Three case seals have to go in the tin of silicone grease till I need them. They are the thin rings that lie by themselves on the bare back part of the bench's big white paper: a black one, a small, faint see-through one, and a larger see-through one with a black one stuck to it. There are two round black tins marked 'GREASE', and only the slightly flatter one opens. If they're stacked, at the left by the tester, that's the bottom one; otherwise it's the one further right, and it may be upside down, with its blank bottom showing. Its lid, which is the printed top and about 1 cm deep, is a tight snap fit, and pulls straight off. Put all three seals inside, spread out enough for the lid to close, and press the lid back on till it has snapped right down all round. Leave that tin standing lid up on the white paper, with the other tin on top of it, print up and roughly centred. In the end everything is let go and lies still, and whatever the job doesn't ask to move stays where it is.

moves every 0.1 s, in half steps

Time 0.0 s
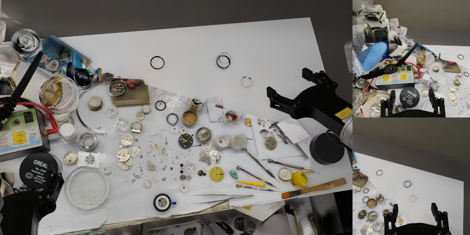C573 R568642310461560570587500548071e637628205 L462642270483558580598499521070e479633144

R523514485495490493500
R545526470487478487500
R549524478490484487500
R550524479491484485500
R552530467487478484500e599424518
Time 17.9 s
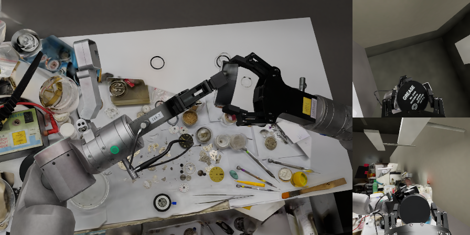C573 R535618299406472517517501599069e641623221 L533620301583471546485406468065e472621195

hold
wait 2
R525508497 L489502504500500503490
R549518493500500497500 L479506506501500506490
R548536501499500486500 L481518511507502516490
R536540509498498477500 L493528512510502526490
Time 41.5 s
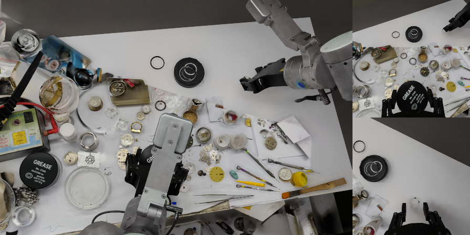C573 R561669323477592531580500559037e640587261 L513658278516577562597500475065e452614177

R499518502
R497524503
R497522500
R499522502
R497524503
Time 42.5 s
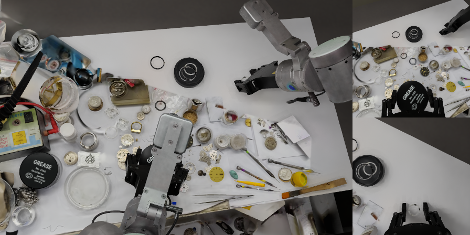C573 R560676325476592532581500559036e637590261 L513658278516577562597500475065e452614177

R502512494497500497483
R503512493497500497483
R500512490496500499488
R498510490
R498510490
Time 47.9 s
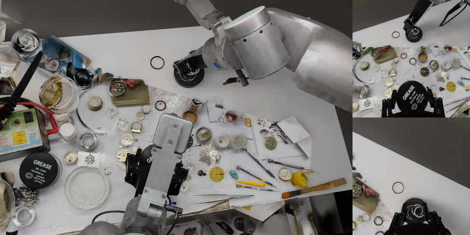C573 R525667330475591534581500559034e607589268 L513658278516577562597500475065e452614177

R451496504506500505507
R466510504506500502505
R472510500
R479510501502500501500
R483506502
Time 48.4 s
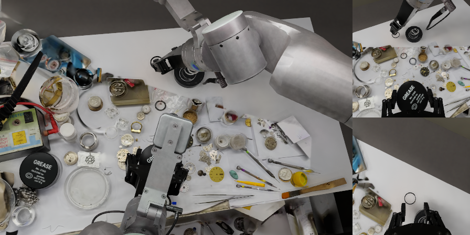C573 R516668331472589537580501559039e600589267 L513658278516577562597500475065e452614177

R486506501
R487506503502500501500
R486504501
R489506501503500500500
R492504501
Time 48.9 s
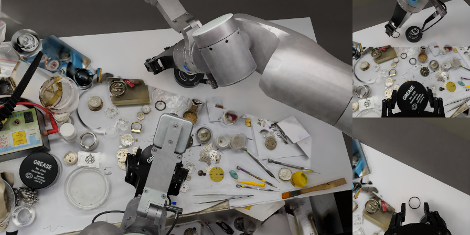C573 R513669331471588538580501559039e597590266 L513658278516577562597500475065e452614177

R497504500
hold
hold
hold
R500510503
R499518504
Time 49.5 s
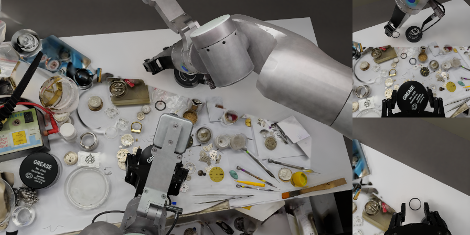C573 R512670332471588538580501559039e595590266 L513658278516577562597500475065e452614177

R500524503
R502522501
R502522501
R500524503
R502522501
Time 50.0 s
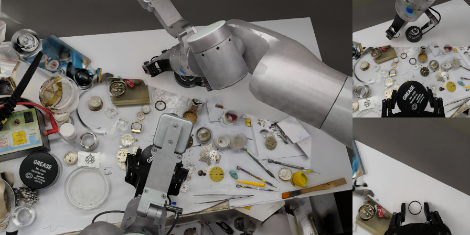C573 R512675332471588538580501559039e593591265 L513658278516577562597500475065e452614177

R500516500
R500512500
R501510498
R504512498
R505512497500500500481
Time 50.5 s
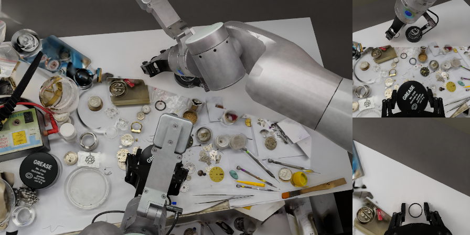C573 R511676333471587539580500559036e591592264 L513658278516577562597500475065e452614177

R507512495498500499481
R506512492498500499487
R503510493498500499495
R503510493496500499495
R503510493496500499495
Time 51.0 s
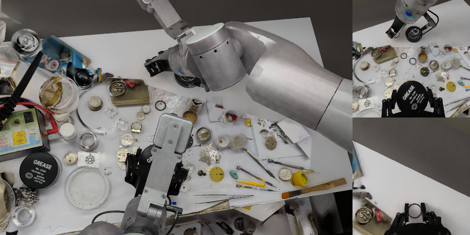C573 R512676333471587539581500559025e591592264 L513658278516577562597500475065e452614177

R503510493498500499505
R503510493
R503512493
R503512493
R500500500500500500500
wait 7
R512468494
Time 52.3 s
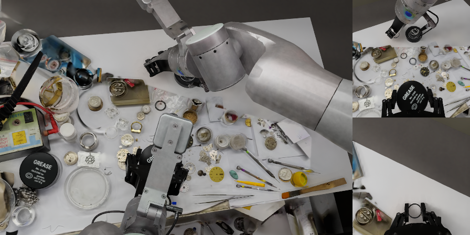C573 R512676333471587539581500559025e593592264 L513658278516577562597500475065e452614177

R524436489
R539446490
R544474490
R545496485
R536496488
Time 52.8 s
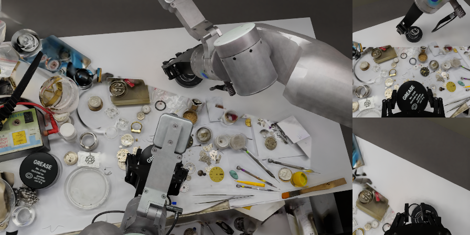C573 R521668329471587539580500559025e607591267 L513658278516577562597500475065e452614177

R523496493
R517502495
R514506496
R515508497
R514508499
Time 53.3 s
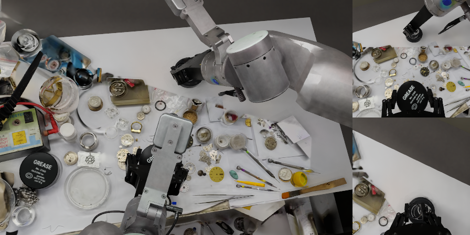C573 R525669327471587539581500559025e612592266 L513658278516577562597500475065e452614177

R514508499
R513508497
R511508499e511512493
R507504501e507512495
hold
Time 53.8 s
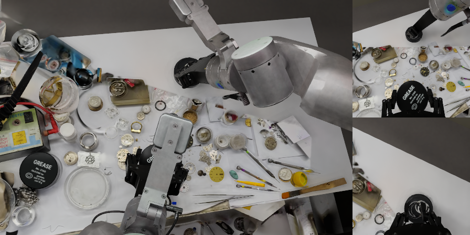C573 R527671326471587539581500559025e614594265 L513658278516577562597500475065e452614177

hold
R500496503
R500496503
hold
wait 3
R500500500500500500514
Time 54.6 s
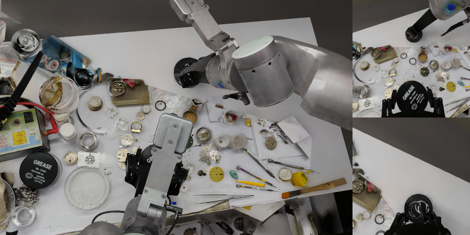C573 R527671326471587539581500559027e614594265 L513658278516577562597500475065e452614177

R500500500500500500512
R500500500500500500509
hold
hold
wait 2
R510476498503496503500
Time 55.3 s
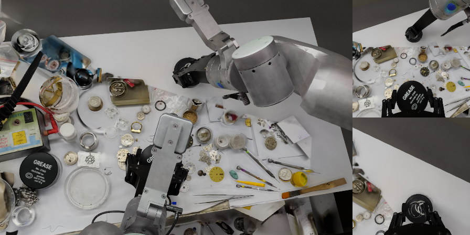C573 R527670326470587539580500560037e615593265 L513658278516577562597500475065e453614178

R521454496505490507500
R537462496508486509509 L510506529
R548480495510484510509 L520512555
R546498491507486508506 L524512556
R548500488507484508507 L524512556e523492554
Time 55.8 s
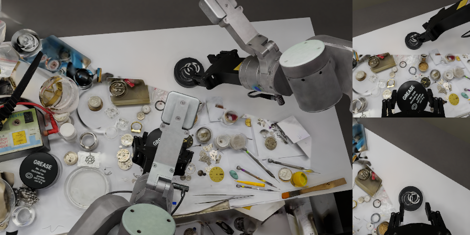C573 R535663324457581540571502570046e631589263 L517660287516577562597500475065e457615185

R548496488508482512506 L527514563e526488560
R549500491505486509500 L523510557
R550500489507486508508 L523510557
R548496488510482510507 L525514564
R547500489507484508505 L523510557
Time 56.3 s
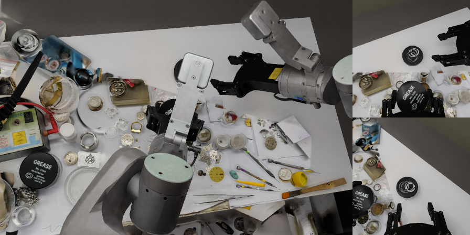C573 R545661321443573538558503581056e646585258 L522663302516577562597500475065e465613198

R549500491507486508508 L521510553
R542498490505486509507e541494471 L520510552
R540502491505488507500e534496474 L519508546
R531502494505492507500 L515506538
R519502495 L509504520
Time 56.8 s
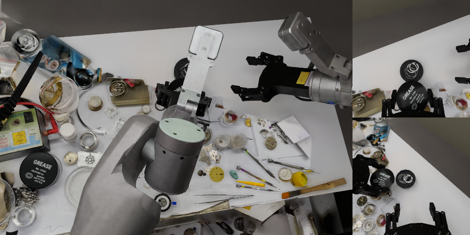C573 R553660320434566536549502587063e655582252 L526665313516577562597500475065e472610206

R518502494500494503507 L503502505
R518498491503490505507
R525502497503494503504
R523504498502496501500
R517502498502496504500
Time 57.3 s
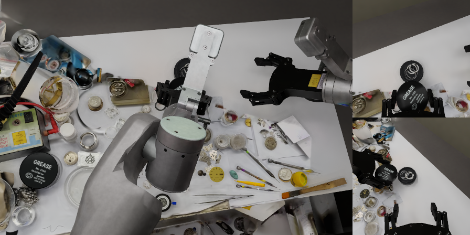C573 R557659318429563533543501590069e658581250 L526665313516577562597501475065e472610207

R518502497502494504500
R521504496503494503500
R517504498
R510504498
R504502498
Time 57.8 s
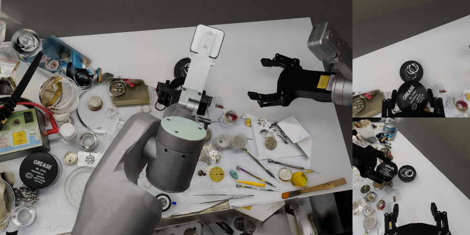C573 R560659318427561532540500591069e659580249 L527665313516577562597501475065e473610207

hold
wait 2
L509502528
L514506550
L510500542
L506502533
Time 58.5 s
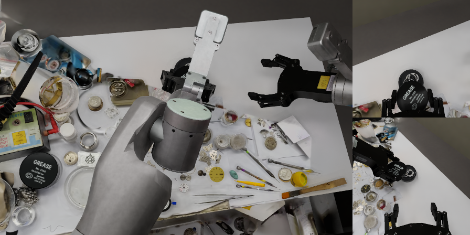C573 R560659318427561532540501592069e659580249 L529667321516577562597500475065e478607212

L506504533
L508502532
L504502527
L501500514
L500504510
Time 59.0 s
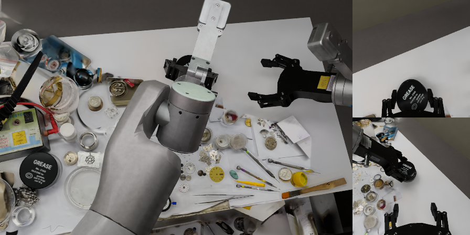C573 R560659318427561532540501592069e659580249 L530668326516577562597500475065e483604217

L501510508
L501512508
L502508507
L501508506
L500512503
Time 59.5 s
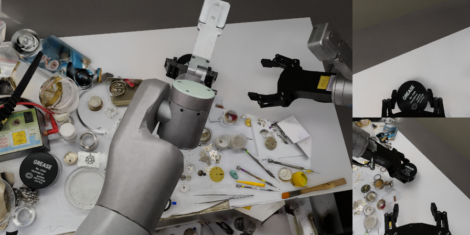C573 R560659318427561532540501592069e659580249 L531670328516577562597500475065e486604218

L499510502
L498504499
hold
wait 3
L498508496
L498516493
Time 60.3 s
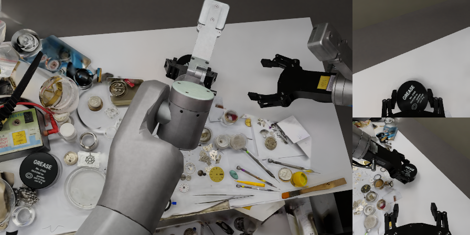C573 R560659318427561531540501592069e659580249 L531671328516576562597500475065e486604218

L498522490
L496526489
L497528487
L497534485
L495538481
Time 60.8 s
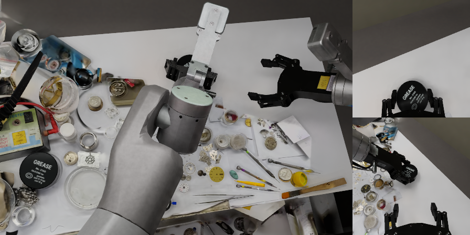C573 R560659318427561531540501592069e659580249 L531672329516575564597501475065e486605217

L495542478
L500500500500500500490
L500500500
L500504497
L500504497
L500504497500500500514
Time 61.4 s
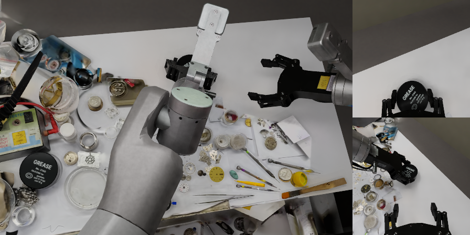C573 R560659318427561531540501592069e659580249 L531672329516574565597501475065e486605217

L500504497500500500507
L500504497500500500505
hold
hold
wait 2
L494478482
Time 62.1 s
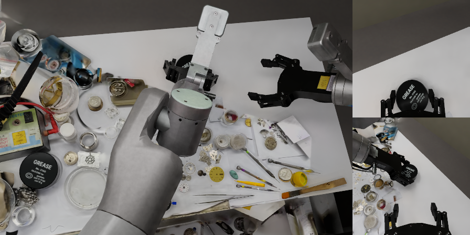C573 R560659318427561531540501592069e659580249 L531672328516575565597501475070e484606216

L488456464
L472458455498496499500
L462468451498492499500
L460478454498492499500
L460482454500492500500
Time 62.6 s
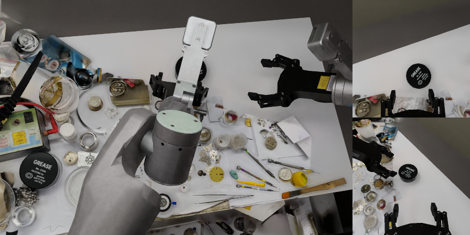C573 R560659318427561531540501592069e659580249 L523664316512575565598501480070e472610207

L454484452500490500500
L451486450498488499500
L467490468498492499500
L470490468500494500500
L457486458500490500500
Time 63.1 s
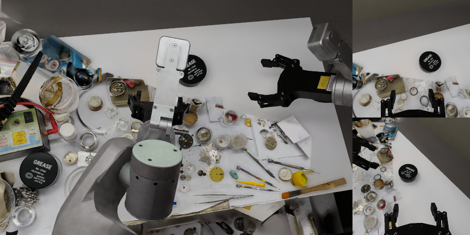C573 R560659318427561531540501592069e659580249 L512661306507576565599501489070e464613197

L448486450498488499500
L467490468498492499500
L467490468500494500500
L457486458500490500500
L445486450499488502500
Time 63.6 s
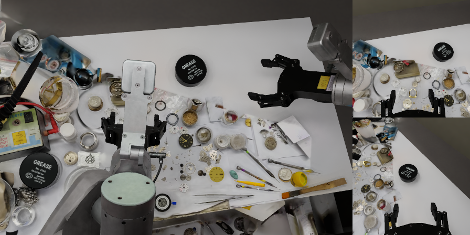C573 R560659318427561531540501592069e659580249 L501658295501576565600501498070e458615187

L468490469500494500500
L465494470500492500500
L453494459498490499500
L442494453498488499500
L463494473500492500500
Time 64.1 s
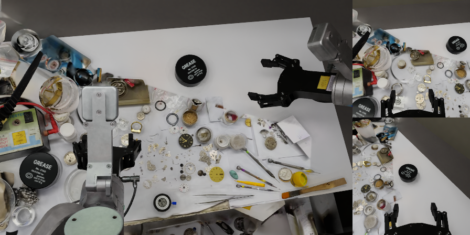C573 R560659318427561531540501592069e659580249 L490657285496577564600500506070e452614176

L465502474500492500500
L452506464500488500500
L437510457499486502500
L465506474500492500500
L463510475500492500500
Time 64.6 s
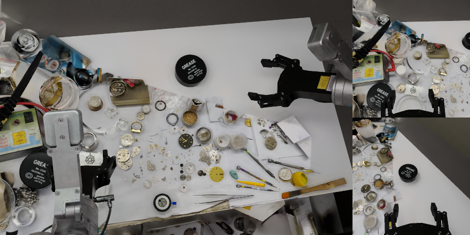C573 R560659318427561531540501592069e659580249 L480658278491577563599500514070e448612167

L451516468500490500500
L439520464500488503500
L459514474502492501500
L468512479500494500500
L468510482500494500500
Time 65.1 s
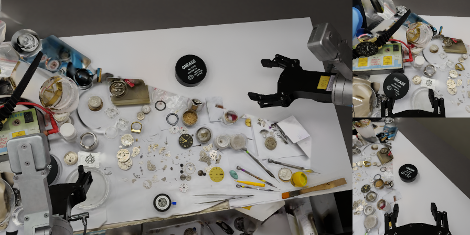C573 R560659318427561531540501592069e659580249 L470662271486577562598500522070e444608159

L470508483500494500500
L474506487502494501500e501500480
L480504489e503502484
L485506490
L485504493500496500500
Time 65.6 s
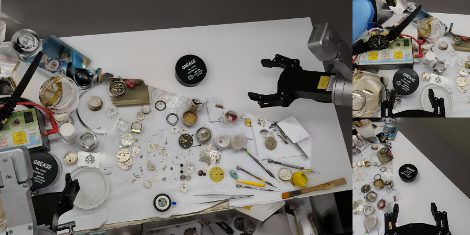C573 R560659318427561531540501592069e659580249 L465664267484577562597500525070e444607154

L484502495
L487502494
L485504493500496500500
L488502496
L494500498
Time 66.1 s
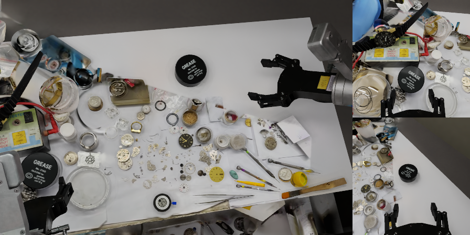C573 R560659318427561531540501592069e659580249 L462665266482577561596500527070e443606153

L496498502
hold
hold
L495510516
L490520528
L493522528
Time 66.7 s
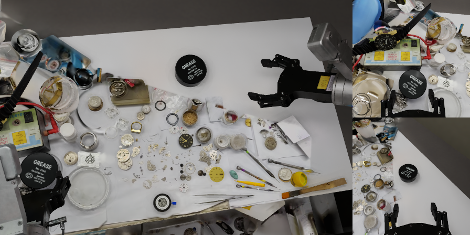C573 R560659318427561531540501592069e659580249 L460667269482577561596500528070e444608155

L497512516
L499508514
L497510516
L497510516
L498506509
